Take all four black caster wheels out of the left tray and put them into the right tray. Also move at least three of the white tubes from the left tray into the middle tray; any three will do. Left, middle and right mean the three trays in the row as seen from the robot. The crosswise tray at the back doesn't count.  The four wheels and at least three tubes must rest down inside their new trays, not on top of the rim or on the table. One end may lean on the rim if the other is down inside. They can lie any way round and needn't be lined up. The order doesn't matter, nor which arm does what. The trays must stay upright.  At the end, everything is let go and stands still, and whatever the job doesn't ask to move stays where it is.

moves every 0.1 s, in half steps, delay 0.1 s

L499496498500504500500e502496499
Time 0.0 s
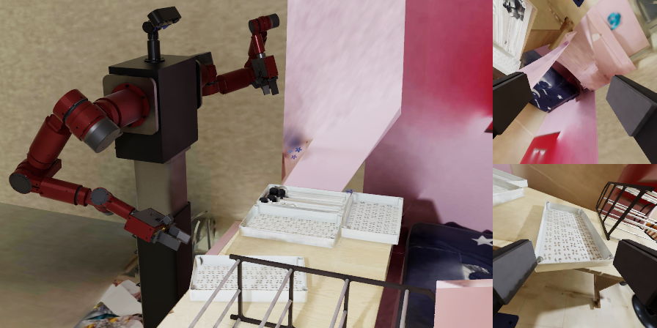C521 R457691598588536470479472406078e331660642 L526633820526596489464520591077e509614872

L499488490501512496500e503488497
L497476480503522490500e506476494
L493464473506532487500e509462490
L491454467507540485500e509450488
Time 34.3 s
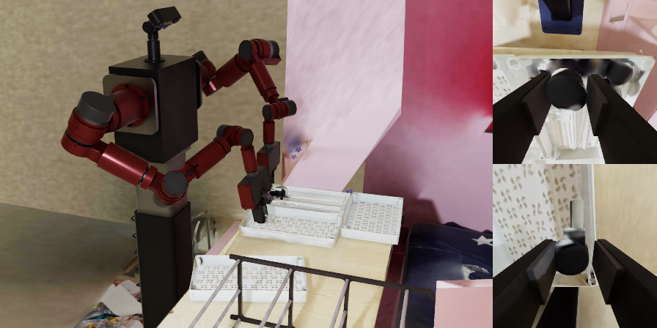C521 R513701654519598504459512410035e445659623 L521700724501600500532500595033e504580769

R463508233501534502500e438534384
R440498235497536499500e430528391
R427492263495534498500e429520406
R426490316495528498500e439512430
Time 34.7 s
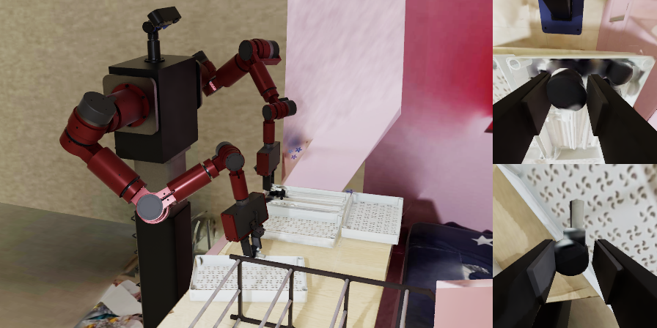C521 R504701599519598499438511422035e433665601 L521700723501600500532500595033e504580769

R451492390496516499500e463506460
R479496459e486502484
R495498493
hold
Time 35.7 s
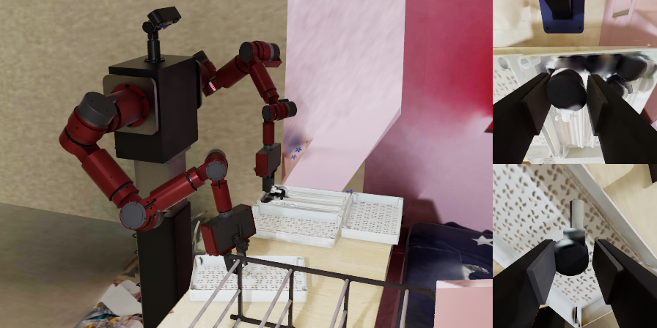C521 R495699580519598495430510429035e426666592 L521700718502600498540501592033e505584767

L470510396489532498500e497562473
L468506397486528496500e496562476
L471502411486522496500e493558481
L476498432489516498500e492546484
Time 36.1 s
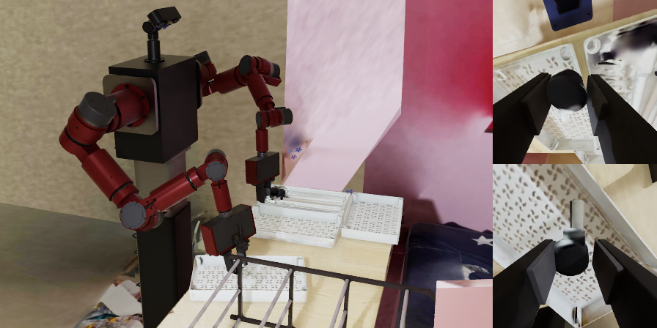C521 R495699580519598495430510429035e426666592 L515701696504599488559507580032e504595763

L485498459494508500500e494530489
L493502486e496514495
L497502497
hold
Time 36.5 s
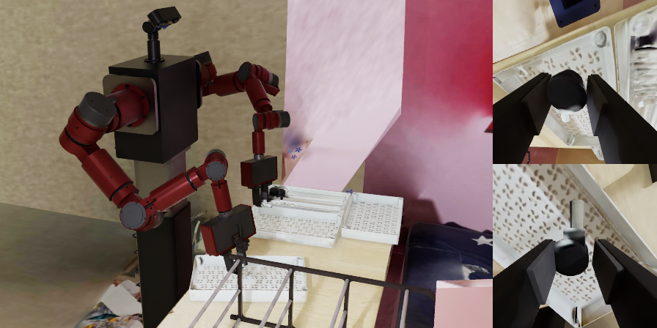C521 R495699580519598495430510429035e426666592 L513700689504599484563510577033e503601761

hold
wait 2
R500510500 L499510503
R500518500 L501518502
R500520500 L500518500
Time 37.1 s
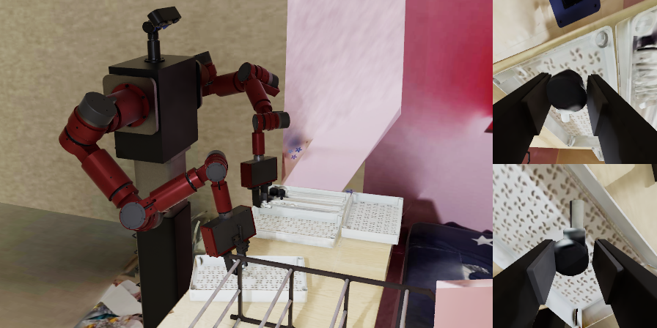C521 R495701580519598495430510429035e425667592 L513701689504599484563510577033e503602761

R500518500 L498516501
R498516501 L498516501
R498514501 L500514500
R499514498 L500512500
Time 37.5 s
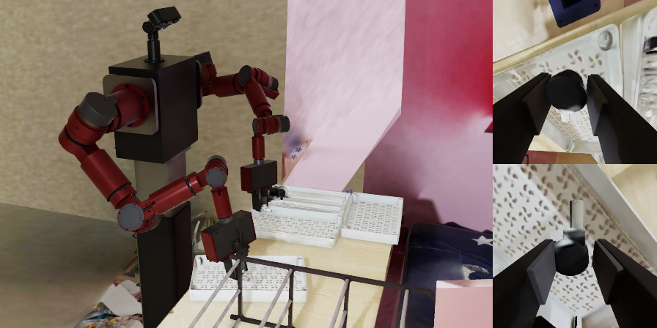C521 R495704580519598495430510429035e424668593 L513705689504599484563510577033e503604760

R499512498 L498510501
R500510500 L498510501
R500510500 L500510500
R498510501 L500508500
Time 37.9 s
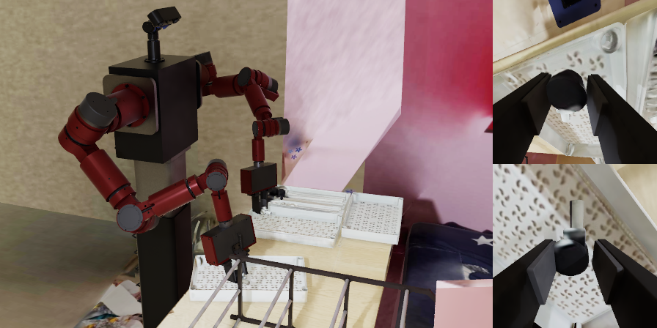C521 R495707579519598495430510429034e423669593 L513707689504599484563510577033e503606760

R500508500 L500508500
R500506500 L500506500
R500506500 L500506500
R500506500 L500506500
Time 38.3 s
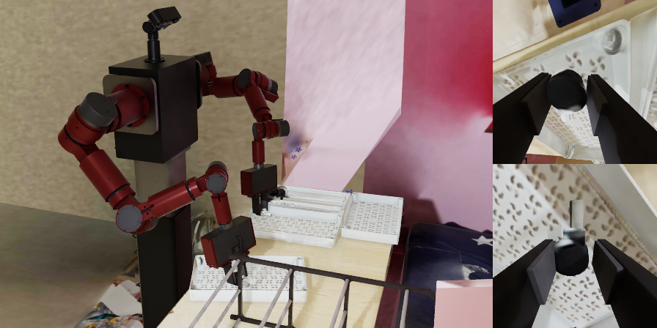C521 R495708579519598495430510429034e423669593 L513709689504599484563510577033e503607760

R500506500 L498504501
R500504500 L500504500
R500504500 L500504500e503514503
R500506500 L500504500e503514503
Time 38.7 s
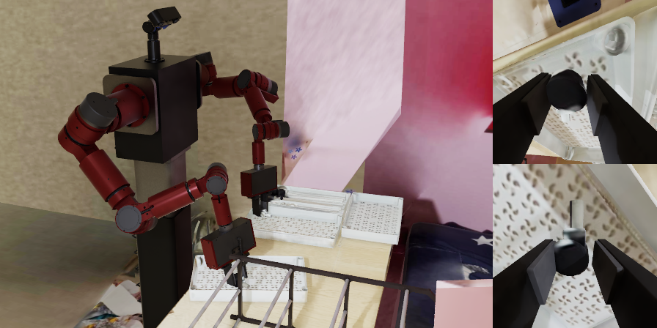C521 R495709579519598495430510429034e422669594 L513709689504599484563510577033e503608760

R500506500 L497506499
R500504500 L500506500
R501504502 L500504500
R501506502 L500504500
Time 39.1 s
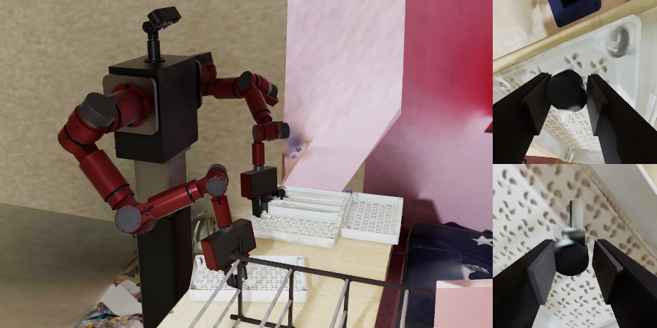C521 R495710579519598495430510429034e422670594 L513710688504599484563510577033e503610760

R500506500 L500504500
R498504501 L500504500
hold
hold
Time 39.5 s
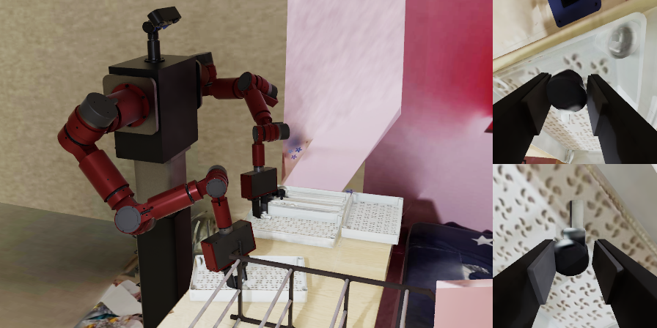C521 R495711580519598495430510429034e422670594 L513711688504599484563510577033e503610760

hold
hold
R502500499500500500514 L500500500500500500514
R502500499500500500511 L500500500500500500511
hold
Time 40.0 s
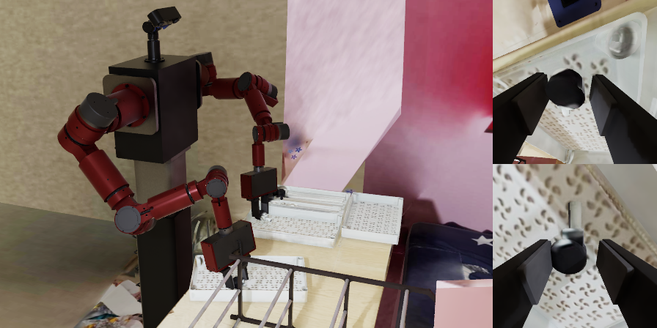C521 R495711579519598495430510429045e422670594 L513711688504599484563510577043e503610760

hold
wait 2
R500488500 L500488500
R500476500 L500476500
R500472500 L502472499
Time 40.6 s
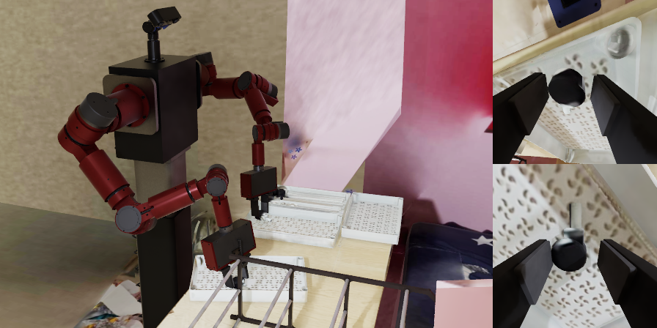C521 R495710580519598495430510429045e422669594 L513710689504599484563510577043e503609760

R500472500 L502472499
R502472499 L500472500
R501472497 L502470499
R501472497 L503470501
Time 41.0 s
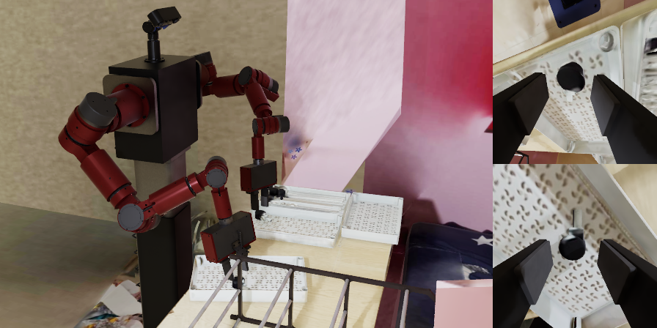C521 R495704580519598495431510429045e424668593 L513704689504599484563510577043e504605761

R502472499 L502472499
R502480499 L502480499
R502492499 L502492499
hold
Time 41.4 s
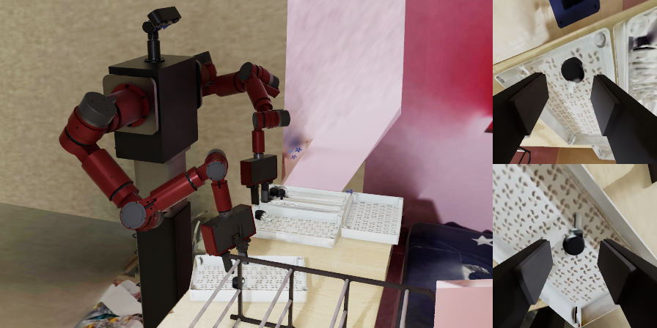C521 R495699580519598495431510429045e426666592 L513699689504599484563510577043e504601762

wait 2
L501500502e499500498
L500502506502506499500e499498498
L500504513504512499500e497496499
L502508516504516499500e500492500
